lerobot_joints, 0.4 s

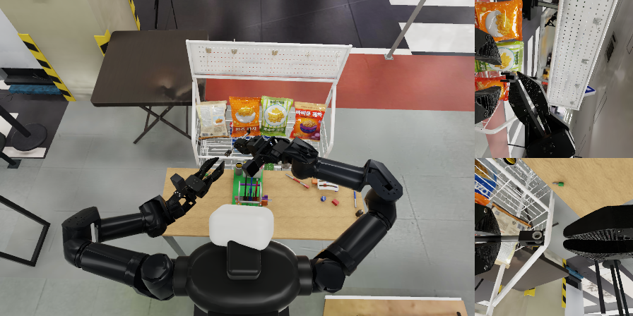R joints 80 -130 -83 -120 -4 20 35, 530 17 352, 49 61 -62, 39 49 78, 8. L joints 100 105 59 -133 67 -33 22, 455 82 349, 78 -63 3, -62 -76 19, 33. Camera -112 20 1347, 50 -1 -86, 0 -100 1
{"right_j1.pos": 79.9, "right_j2.pos": -130.1, "right_j3.pos": -82.7, "right_j4.pos": -119.6, "right_j5.pos": -3.6, "right_j6.pos": 19.9, "right_j7.pos": 34.5, "right_grip.pos": 9, "left_j1.pos": 99.7, "left_j2.pos": 105.4, "left_j3.pos": 59.4, "left_j4.pos": -133.2, "left_j5.pos": 67.2, "left_j6.pos": -33.5, "left_j7.pos": 22.1, "left_grip.pos": 35}

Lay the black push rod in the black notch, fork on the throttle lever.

{"right_j1.pos": 79.8, "right_j2.pos": -131.6, "right_j3.pos": -83.4, "right_j4.pos": -120.3, "right_j5.pos": -5.1, "right_j6.pos": 23.5, "right_j7.pos": 35.1, "right_grip.pos": 0, "left_j1.pos": 99.7, "left_j2.pos": 105.4, "left_j3.pos": 59.4, "left_j4.pos": -133.2, "left_j5.pos": 67.2, "left_j6.pos": -33.5, "left_j7.pos": 22.1, "left_grip.pos": 34}
